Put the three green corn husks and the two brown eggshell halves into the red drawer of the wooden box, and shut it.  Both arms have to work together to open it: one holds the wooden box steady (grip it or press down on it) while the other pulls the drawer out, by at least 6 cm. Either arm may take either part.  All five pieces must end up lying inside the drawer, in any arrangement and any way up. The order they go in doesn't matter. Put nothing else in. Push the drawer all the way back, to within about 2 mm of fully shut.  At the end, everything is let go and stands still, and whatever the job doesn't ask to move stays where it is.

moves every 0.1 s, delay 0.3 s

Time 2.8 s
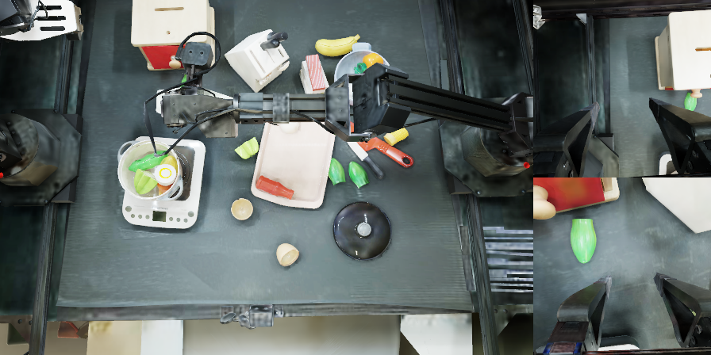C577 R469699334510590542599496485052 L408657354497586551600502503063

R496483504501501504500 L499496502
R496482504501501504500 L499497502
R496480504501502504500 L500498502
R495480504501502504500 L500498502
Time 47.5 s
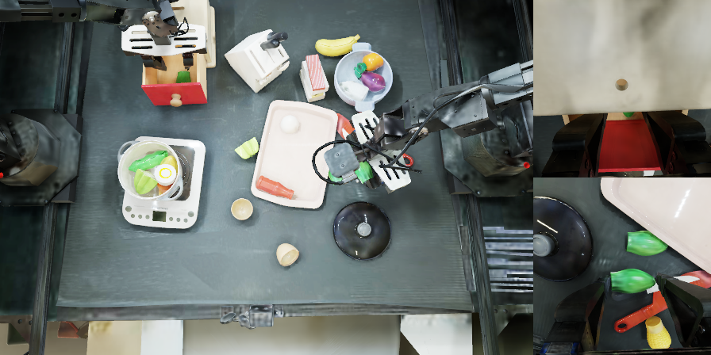C577 R544693299481597489462503592055 L452688352497599511600503505038

R442457522495526501500 L487476441500510498500
R435468524494530501500 L481491428500512499500
R432475526494532501500 L478497426500512500500
R431479527493533502500 L477499427500512500500
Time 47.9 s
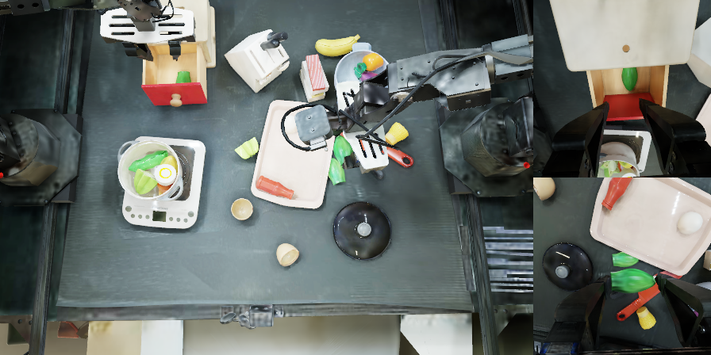C577 R530674304479597489482508598055 L450672345498599511600502501038

R431481529493534502500 L476500428500513500500
R432483532493536504500 L476500428500513501500
R434485534494537505500 L475500428500513501500
R437489537495538507500 L484503428500514501500
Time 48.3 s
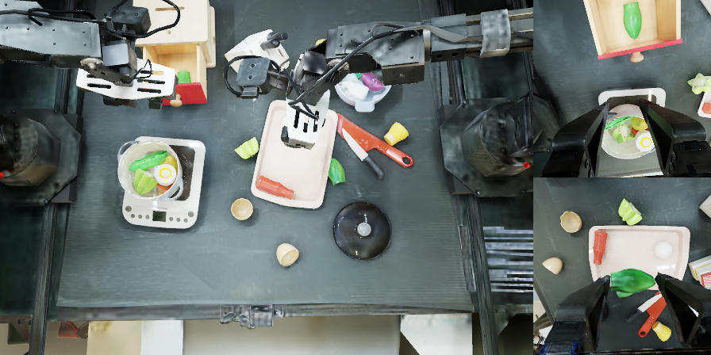C577 R510668310476597490517514598055 L445670322501599511599500490038

R441491538495538508500 L493504429500516501500
R443493540496538509500 L522509445500517501500
R445493541497538510500 L548511460500517501500
R446493542497539510500 L567513477500515500500
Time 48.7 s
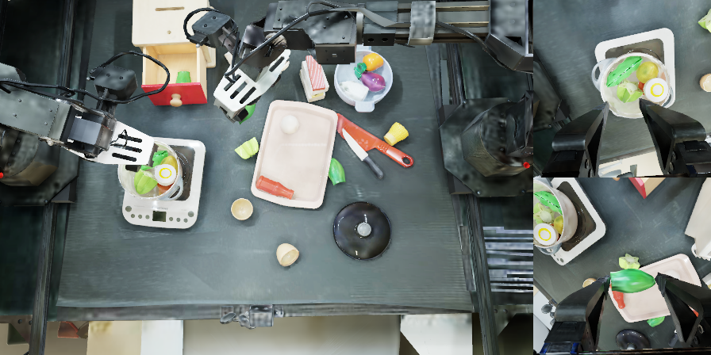C577 R485666321469595495563524574055 L438669294503599511596500474038

R446492542497539510500 L572514484500514500500
R449495541498533509500 L573515490499512500500
R452500539499528508500 L571517492499512500500
R463503531500516506500 L561521493499511500500
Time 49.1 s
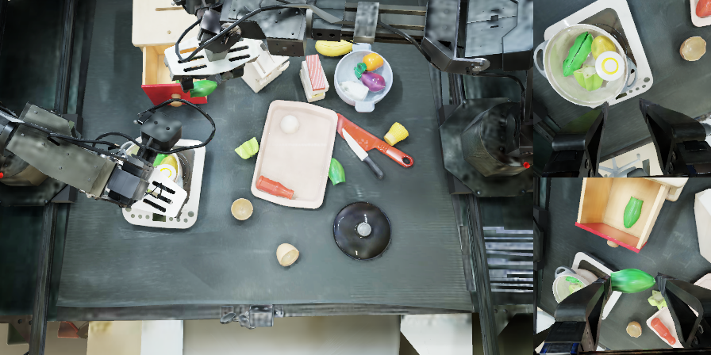C577 R466669334463593506588533533055 L454674281503599510589502454038

R473503524501507504500 L553525493499509499500
R485496515502502503500 L540524495499507499500
R493488508502501503500 L532521496499505499500
R496483505502501504500 L519511497500503499500
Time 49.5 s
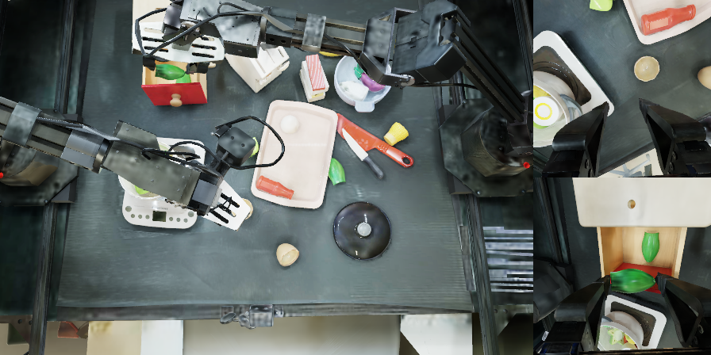C577 R452674343462591514592538506055 L475680279503600509582502443038

R497482504502501504500 L511503498
R497482504502501503500 L505498499
R498482503502500503500 L504497500
R498483503501500503500 L504496499
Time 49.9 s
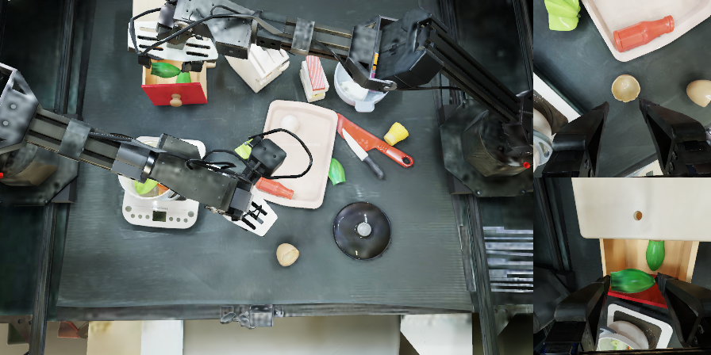C577 R449677346462591515592538504055 L485688278503600509579503438038

R497483503502500503500 L504496499
R498483503502501503500 L503496499
R498483503502501503500 L503497499
R498483502501500503500 L503497499
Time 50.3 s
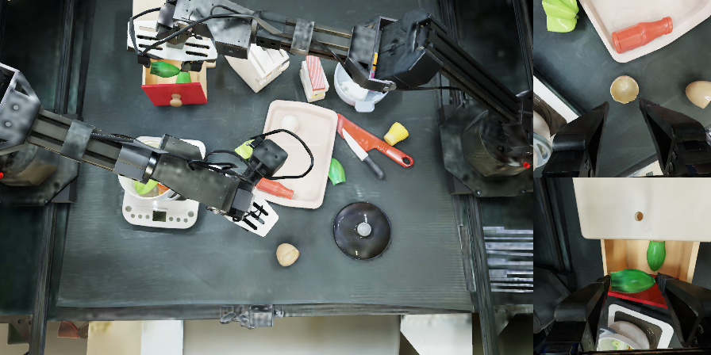C577 R449677346462591515592538504055 L486689278504600509578503438038

R498483502501500503500 L503497500
R497483502501500503500 L503496500
R497482503501500503500 L503496499
R497482503502500504500 L503496499
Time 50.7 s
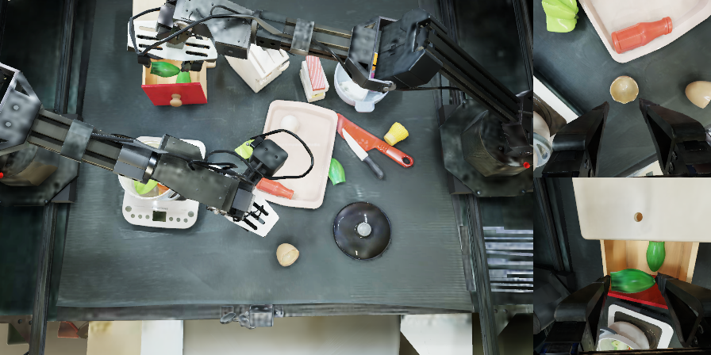C577 R449677347462591515592538504055 L486689278504600509578503438038

R498482503502500503500 L503496499
R499482503502500503500 L503496499
R499481503502500503500 L503496499
R498481503502500503500 L503497500
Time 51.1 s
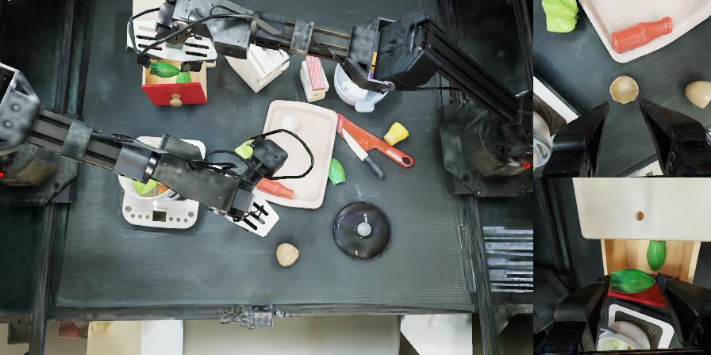C577 R449677346462591515592538504055 L486689278504600509578503438038

R498481503502500503500 L502497499
R499481503502500503500
R498481503502500503500
R498480503502500504500 L500498500
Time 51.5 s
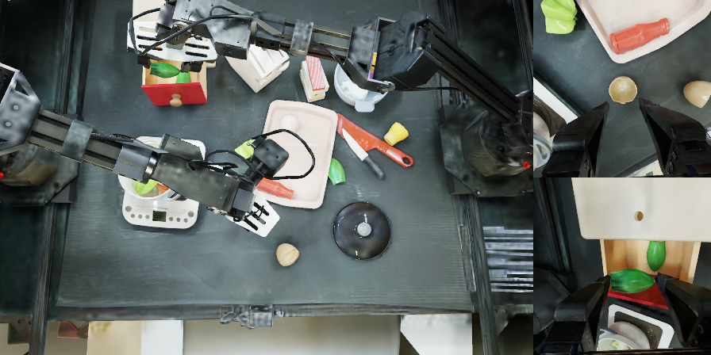C577 R449678346462591515592538504055 L487688278504600509578502438038

R498481503502500504500
R498480503502500503500
R498477503502500503500
R498478503502501503500
R498481503502500503500
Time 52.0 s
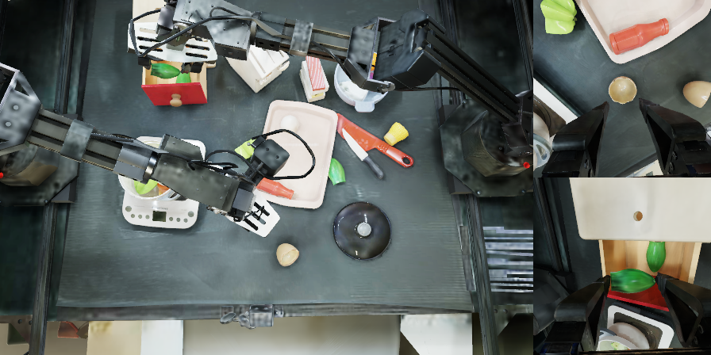C577 R449678346462591515592538504055 L487688278504600509578502438038

R498483503502500503500
R497483503502500504500
R496494503502500504500 L501507500500500500525
R495505502502500503500 L502515500499500499525
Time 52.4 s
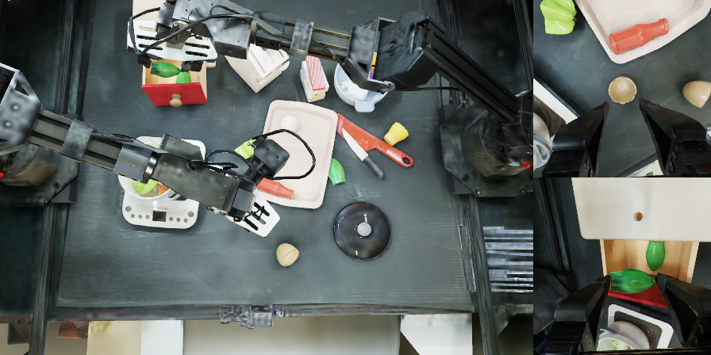C577 R449677346462591515593538504055 L487688278504600509578502437038

R494507502502500503500 L501521501500500500515
R494507502 L499525502
R496501502 L497526503
R497494501 L497525503
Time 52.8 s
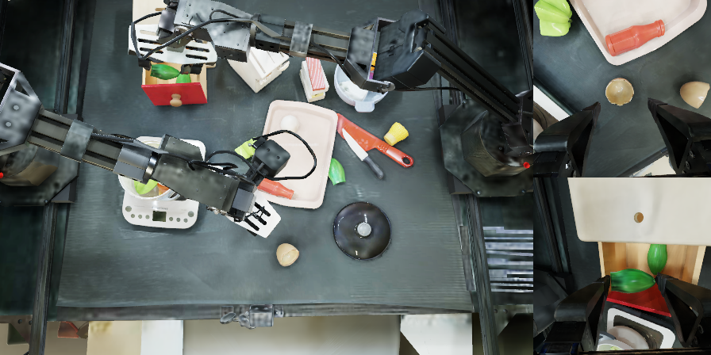C577 R448680347461591516592539504055 L488689278506599508578500437059

R498489501 L497524503
R499488501 L497523503
R498488501 L497518503
R498487501 L497512503
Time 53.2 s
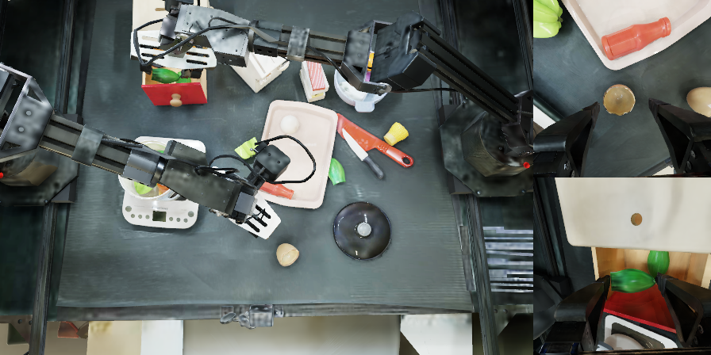C577 R447685347461591516592539504055 L488695278507599508577500436061

R498487501 L497509503
R498487501 L497508503
R498487501 L497508503
R498487501 L496507503
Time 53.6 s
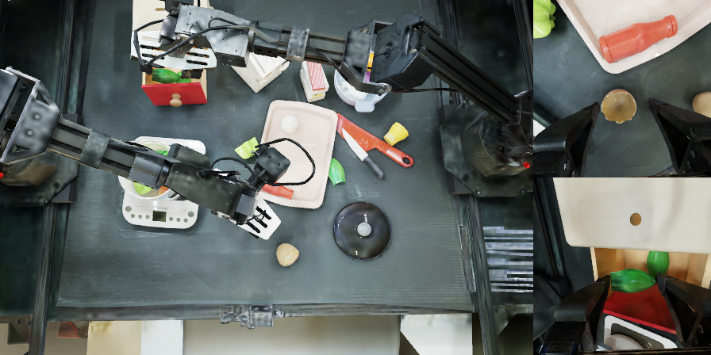C577 R447685347461591516592539504055 L488699278507599508577500436061

R498486501 L496507503
R498487502 L497506503
R498487501 L498506502
R498488501 L498506502
R498487501 L498504501
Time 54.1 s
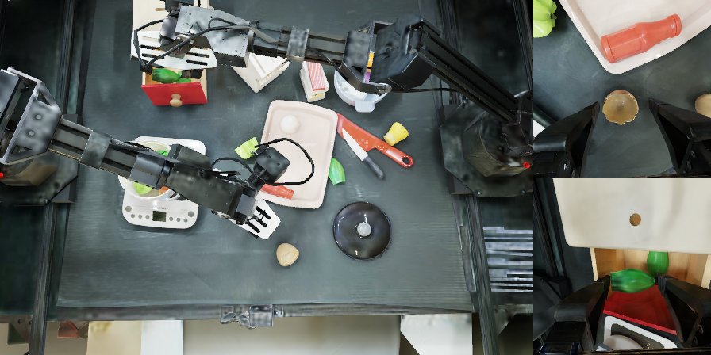C577 R447685347461591516592539504055 L488699278506599508577500437061

R498487501 L498502501
R498487501 L498502501
R498487501 L499502500
R498487501 L499502500
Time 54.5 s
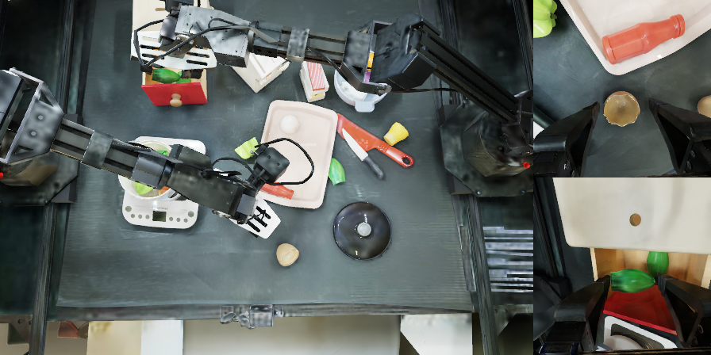C577 R447685347461591516592539504055 L487700278506600508578501437061

R498487501 L499502500
R498488501 L499502500
R498488501 L499502500
R498488501 L499502500
R498489501
R498489501
R498488501
R498488501
R498489501
R498488500
R498488500500500502514 L500500500500500500495
R498489500 L500500500500500500495
R498488500 L500500500500500500492
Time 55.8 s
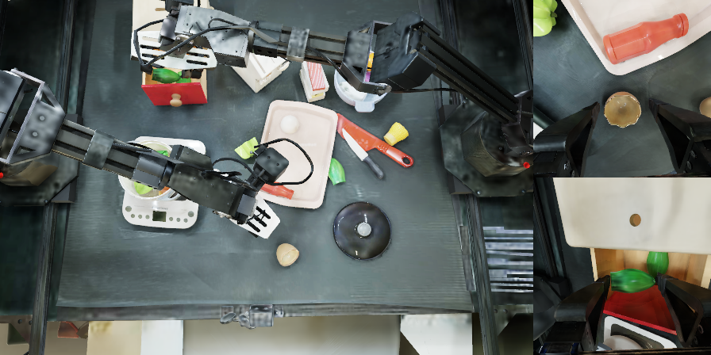C577 R447685347461591516592539504055 L487701278505600508578501437061

R498489500 L500500500500500500492
R498490500 L500500500500500500492
R498489500 L500500500500500500492
R498490500 L500500500500500500492
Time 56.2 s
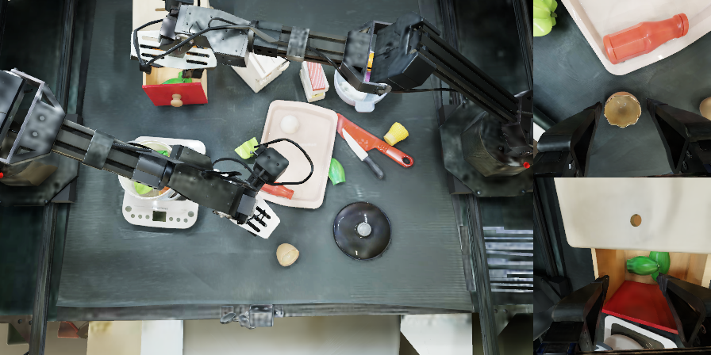C577 R447685347461591516592539504058 L487701278505600508578501437055

R498490500 L500500501500500500492
R498490500 L500500500500500500492
R498489500 L500500500500500500492
R498490500 L500499500500500500492
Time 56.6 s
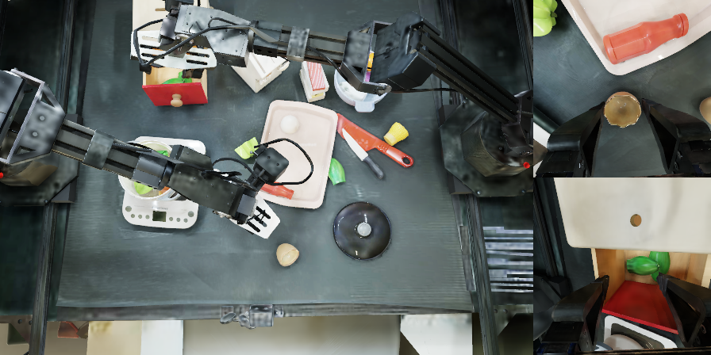C577 R447685347461591516592539504058 L487701278505600508578501437043

R498490500 L500499500500500500492
R498490500 L500499500500500500495
R498490500 L500499500500500500495
R498490500 L501499500500500500506
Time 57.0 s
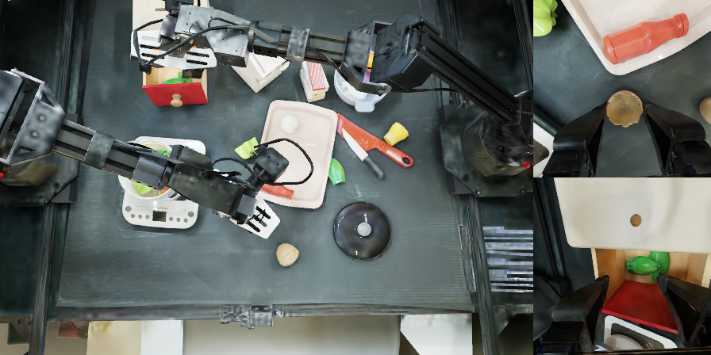C577 R447685347461591516592539504058 L487701278505600508578501437037

R498490500
R504477500 L499483500
R511465501 L497466500
R526461491501494499500 L485447500499498498500
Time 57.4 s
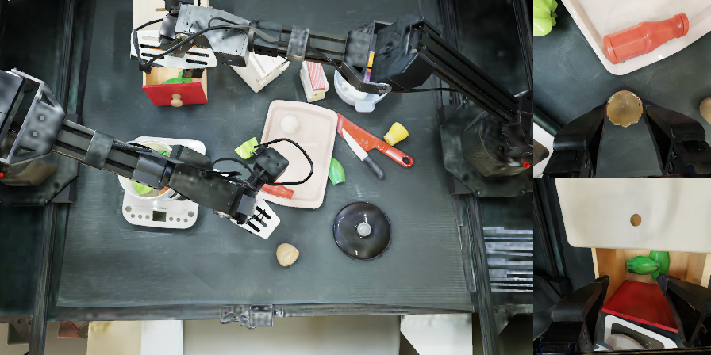C577 R448684347461591516592539504060 L487701278505600508578501437037

R538468481501488496500 L474435499498496497500
R550479470502482494500 L456441500499493497500
R558487463502478493500 L443450500500491498500
R562494457502476492500 L434463499500490499500
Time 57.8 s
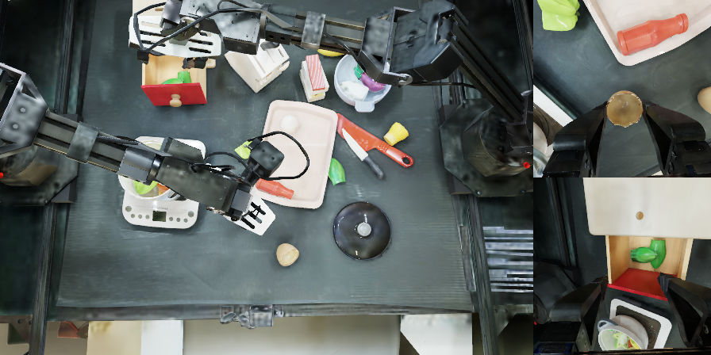C577 R452671345458589515591541508061 L483691279503600509579503439037

R563497454502476492500 L430472501500488499500
R564505455504473492500 L428479505500487499500
R565511456505470492500 L428481509500486499500
R565523459506465492500 L444484529501485500500
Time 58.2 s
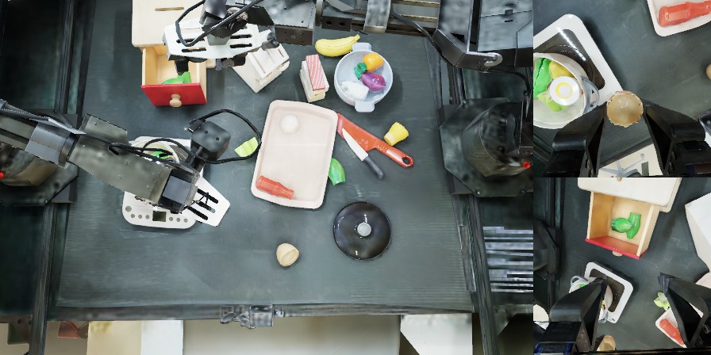C577 R471661335459591508587536533061 L464675280504599510587502451037

R564532461508463492500 L459487548501484500500
R562540463509461493500 L486493565501484501500
R560544465509460493500 L506497572501485501500
R560545465509460493500 L517500573501486501500
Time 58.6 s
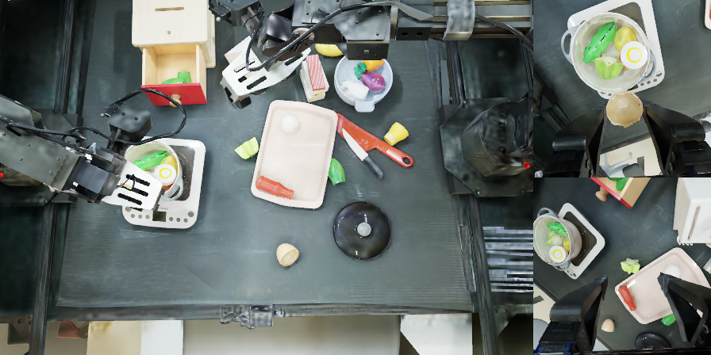C577 R491659323462592502573529562061 L443668282503599510593500464037

R560546466510461493500 L522500572500487500500
R558548467509462493500 L525499571500488500500
R557550469509463492500 L527498571500488500500
R547552477508471493500 L526500569500489500500
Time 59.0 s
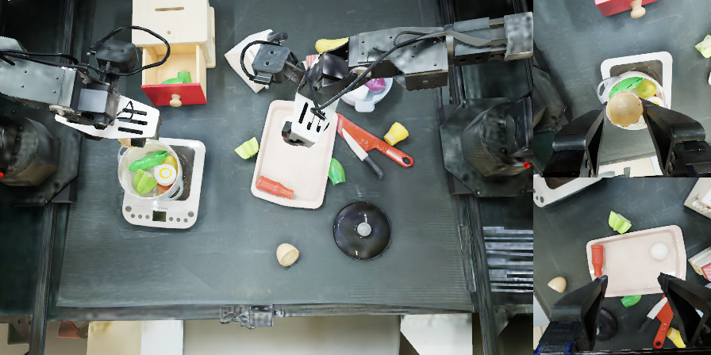C577 R513669311466594496528515595061 L441666309500599511599501485037

R539554483506477494500 L526503568500490500500
R529550489504484495500 L521508553500493499500
R523546493503489495500 L516512538500496499500
R518536496501494494500 L510509519
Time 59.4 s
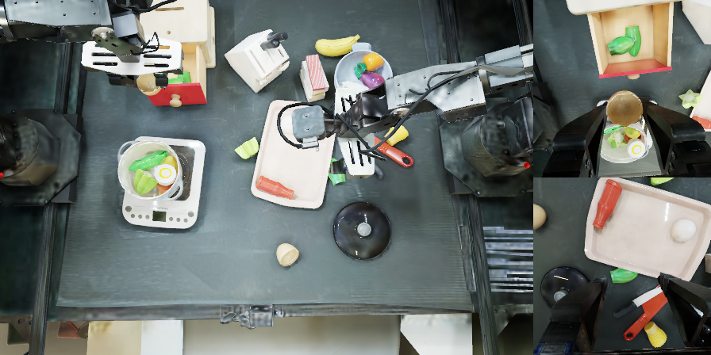C577 R529681302469595493488503599061 L448667333498599511600502499037

R515527497501498494500 L508504508
R514521499500499493500 L505500504
R513519499500500493500 L505499503
R513519499500500493500 L504499502
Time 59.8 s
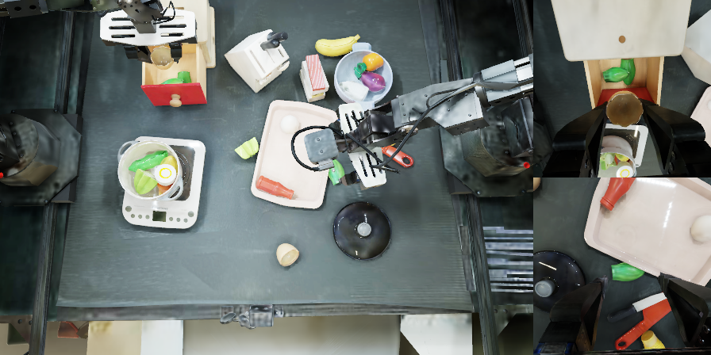C577 R533689300468595493476499597061 L451670345498599511600502504037

R513519500500500493500 L504499502
R513519499500500493500 L504499502
R513519500500500493500 L504499502
R513519500500500493500 L504499502
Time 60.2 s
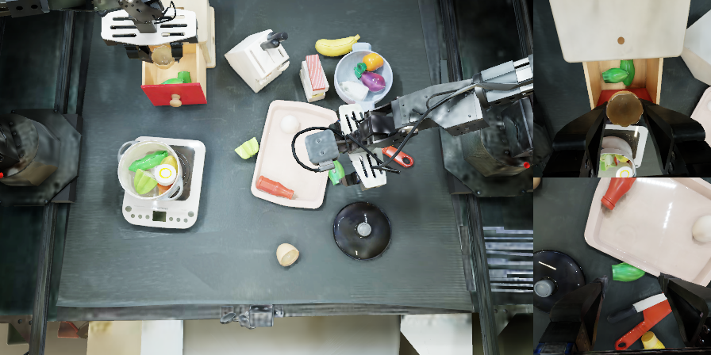C577 R533690300468594493475499597061 L452670346498599511600502504037

R513519500500500493500 L504499502
R513519500500500493500 L502500501
R513519500500500493500
R513519500500500493500
R513519500500500493500
R513519500500500493500
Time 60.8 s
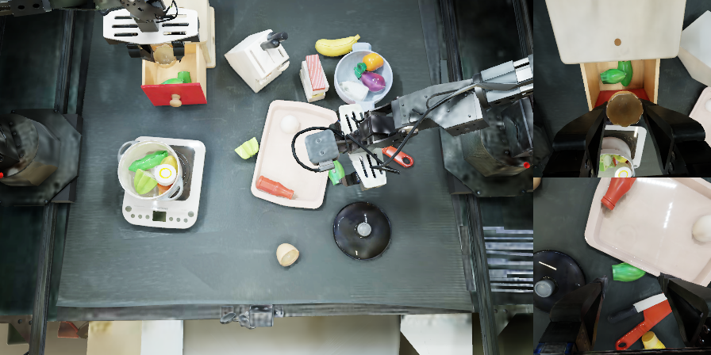C577 R533690300468594493475499597061 L452670346498599511600501504037

R513519500501500493500
R513519500501500493500
R509513500500500495500
R508511499500500496500
R508511499500500496500
R508511500500500496500
R508511500500500496500
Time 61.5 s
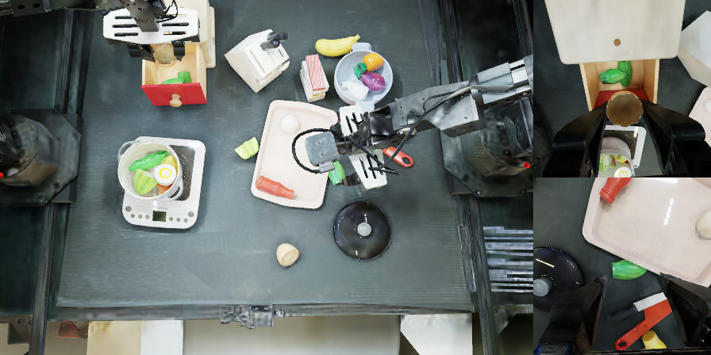C577 R534691300470595493475499597061 L452670346498599511600501504037

R508511499500500496500
R508511499500500496500
R508511500500500496500
R513519497499500496500 L501513504
R518526493498501495500 L500528508
R516527494499501495500 L499539510
R512525496500500496500 L497543510
R506520499500500496500 L496538509
R502518502500500496500 L496532508
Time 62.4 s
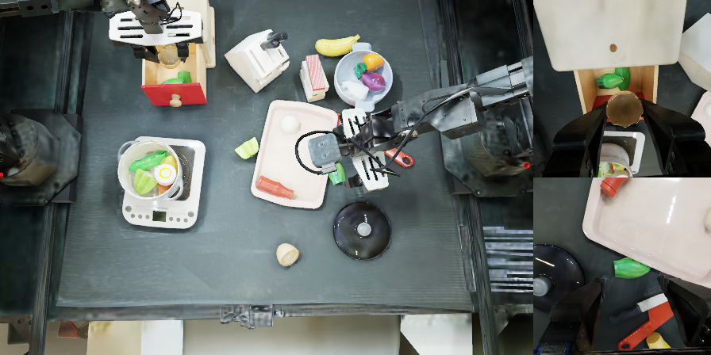C577 R536695299471595492476501597061 L454675348499599511600500504037

R500515504500500496500 L496527507
R496513506 L496524506
R496515505 L496515503
R499517503 L496508500
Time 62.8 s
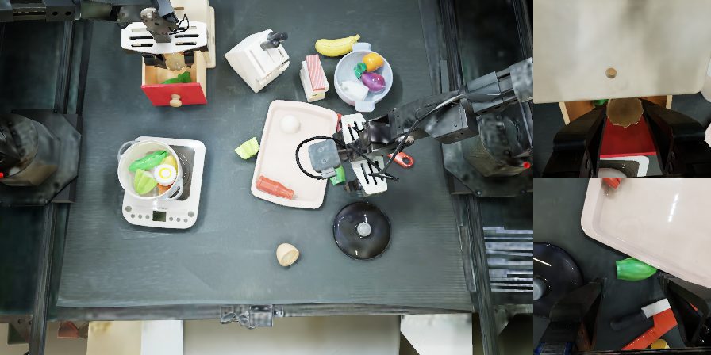C577 R536699299472596492476501597061 L454687351499599511600500504037

R502515502 L496504498
R504512501 L496504498
R505509501 L496504498
R505509501 L496504498
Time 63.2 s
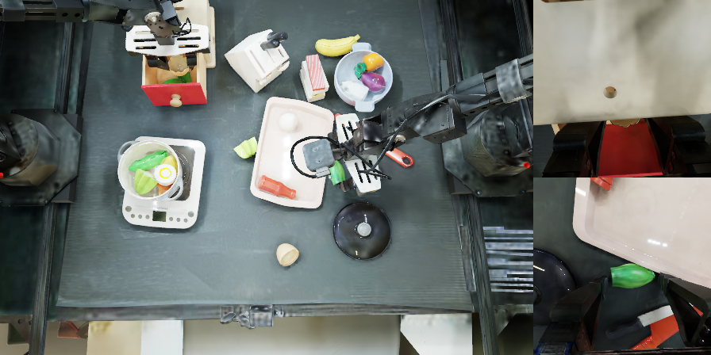C577 R534701300472596492476501597061 L454691353499599511600500504037

R505509501500500497500 L497502499
R505508501 L497501499
R505508501500501497500
R505508501500501497500
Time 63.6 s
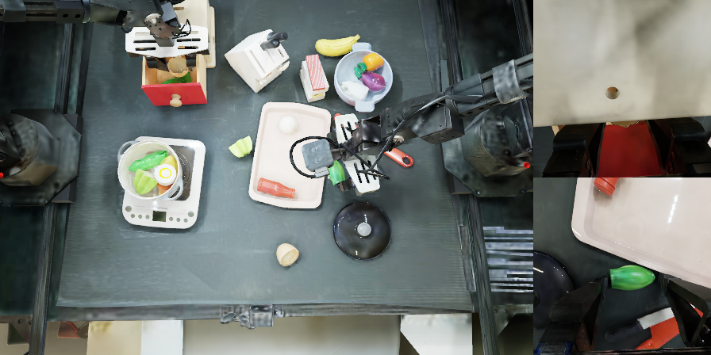C577 R534702300472596492476501597061 L453692353499599511600501504037

R505508501500501497500
R505508501500501497500
R505508501500501497500
R505508501500501497500
R505508501500501497500
R505508501500501497500
R504506501
R504505501
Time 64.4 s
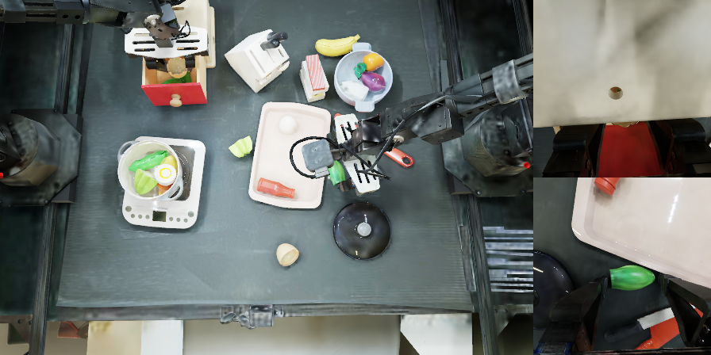C577 R534702300472596492475501597061 L452692352498599511600501503037

R504505501
R503505501501500494500
R502505501501500490500
R502504500501500492500
R503504500501500495500
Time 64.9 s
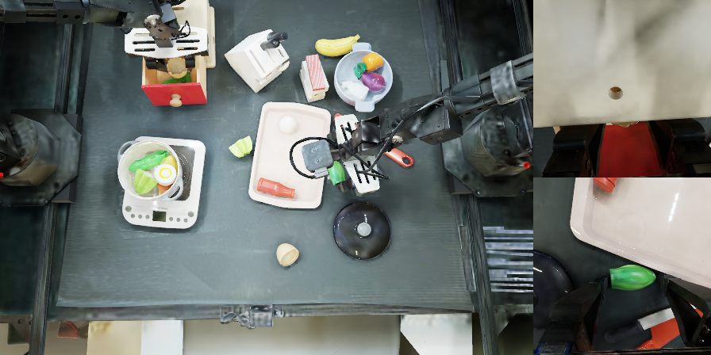C577 R534703300473596492476501597061 L452692352498599511600501503037

R503504500
R503505500
R503505500
R503505500
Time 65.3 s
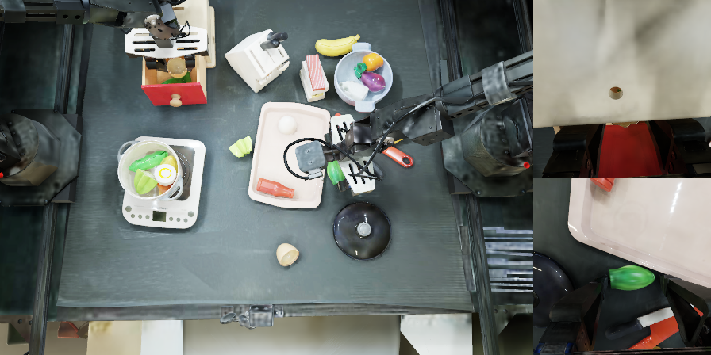C577 R534703300479597493476502597061 L452692352498599511600501503037

R503504500
R503504500
R503505500500500498495 L501499501500500500514
R503505500500500498495 L500500500500500500509
R503504500500500498490 L500500500500500500505
R504505499500500498490
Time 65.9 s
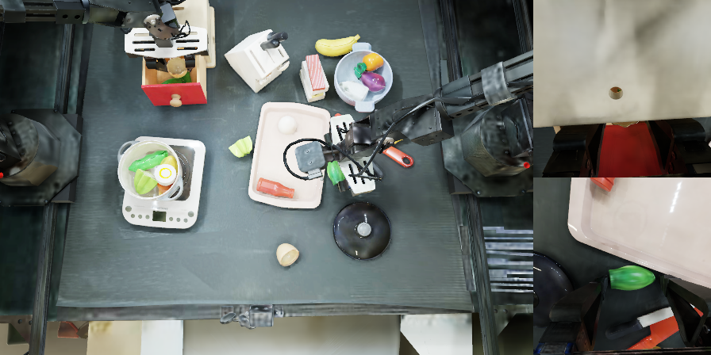C577 R534703300479598493476502597061 L452692352498599511600501504037

R504505498500499498490
R504505498500500498495
R504505498500500498495 L502500500
R504505498500499498495 L502488497
